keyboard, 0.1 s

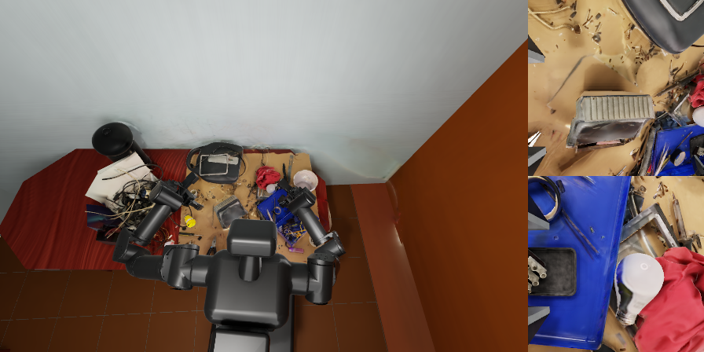R 137 1397 572, -32 91 25, 62 0 78, 72. L -338 1239 490, 45 89 5, 60 -26 -76, 76. Camera 1461, 1 89 47, 100 -1 0

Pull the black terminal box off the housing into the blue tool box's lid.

R> d4 r17 s4
